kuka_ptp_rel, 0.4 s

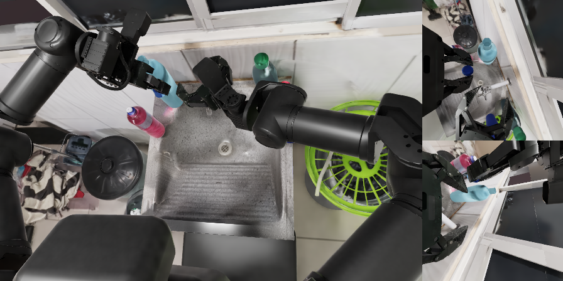R joints -83 -43 105 -109 -82 -1 -25, 550 44 245, 67 64 -37, 69 -72 0, 95. L joints -85 35 -75 -79 162 68 86, 490 125 255, 16 -6 -99, -35 -94 0, 31. Camera 150 -200 948, 26 23 -94, 6 -97 -22

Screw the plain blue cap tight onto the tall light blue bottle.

R: PTP_REL {A1 -0.59, A2 14.52, A3 0.80, A4 21.82, A5 3.00, A6 0.71, A7 26.79}
R: GRIP(94.5)
L: PTP_REL {A1 -4.84, A2 6.96, A3 0.90, A4 -5.22, A5 -11.06, A6 -11.21, A7 -8.39}
L: GRIP(20.1)
